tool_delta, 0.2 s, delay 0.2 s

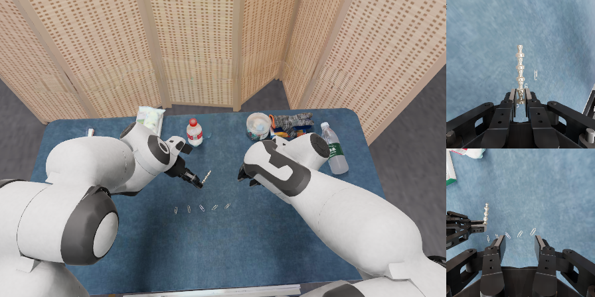R 91 901 383, -46 88 9, 86 47 -20, 40. L -84 986 403, 58 79 -19, 63 -58 -52, 11. Camera 1084, 1 87 49, 100 -1 0

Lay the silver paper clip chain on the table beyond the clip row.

R514455548522501500499 L503522493494511474489
